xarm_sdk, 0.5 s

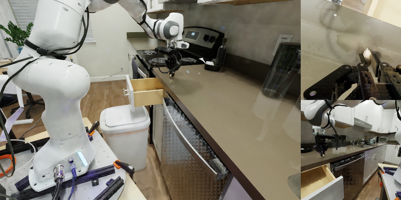R 669 135 31, -1 0 -100, 12 99 0, 16. Camera -23 -494 352, 55 68 -49, 78 -63 0
arm.set_servo_cartesian([669.3, 134.9, 30.6, 179.9, -0.3, 173.2])
arm.set_gripper_position(158)

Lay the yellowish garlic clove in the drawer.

arm.set_servo_cartesian([612.3, 252.2, 53.4, 180.2, 0.0, 159.4])
arm.set_gripper_position(0)
